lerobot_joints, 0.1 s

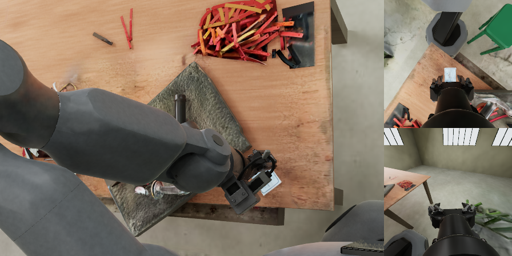R joints -131 50 110 122 50 -36 -55, 297 -458 254, 76 28 -59, 37 -93 2, 90. L joints 112 60 -26 -136 -13 16 11, 211 260 11, 0 0 -100, -62 78 0, 61. Camera 145 -39 874, 18 48 -86, 5 -88 -47
{"right_j1.pos": -130.8, "right_j2.pos": 50.3, "right_j3.pos": 110.2, "right_j4.pos": 121.6, "right_j5.pos": 50.0, "right_j6.pos": -35.6, "right_j7.pos": -55.1, "right_grip.pos": 100, "left_j1.pos": 111.7, "left_j2.pos": 60.2, "left_j3.pos": -26.3, "left_j4.pos": -136.4, "left_j5.pos": -12.6, "left_j6.pos": 15.8, "left_j7.pos": 10.7, "left_grip.pos": 68}

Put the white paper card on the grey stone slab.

{"right_j1.pos": -130.8, "right_j2.pos": 50.3, "right_j3.pos": 110.2, "right_j4.pos": 121.6, "right_j5.pos": 50.0, "right_j6.pos": -35.6, "right_j7.pos": -55.1, "right_grip.pos": 100, "left_j1.pos": 111.0, "left_j2.pos": 60.1, "left_j3.pos": -26.2, "left_j4.pos": -136.6, "left_j5.pos": -12.6, "left_j6.pos": 15.4, "left_j7.pos": 10.8, "left_grip.pos": 68}
